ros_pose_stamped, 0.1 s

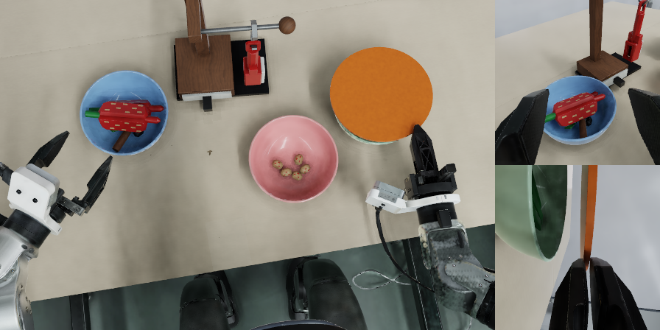R 298 -239 93, 100 0 -9, 9 5 99, 4. L 312 216 161, 79 -57 -23, -59 -80 -6, 60. Camera 146 27 816, 19 -2 -98, -12 -99 0
right_pose: {position: {x: 0.2983, y: -0.2394, z: 0.0932}, orientation: {x: 0.508, y: 0.534, z: 0.464, w: 0.491}}
right_gripper: {position: 0.0042}
left_pose: {position: {x: 0.3116, y: 0.2158, z: 0.1609}, orientation: {x: 0.740, y: -0.263, z: 0.595, w: 0.171}}
left_gripper: {position: 0.0598}

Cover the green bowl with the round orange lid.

right_pose: {position: {x: 0.2986, y: -0.2395, z: 0.0930}, orientation: {x: 0.507, y: 0.533, z: 0.465, w: 0.492}}
right_gripper: {position: 0.0000}
left_pose: {position: {x: 0.3114, y: 0.2157, z: 0.1606}, orientation: {x: 0.740, y: -0.263, z: 0.594, w: 0.172}}
left_gripper: {position: 0.0597}
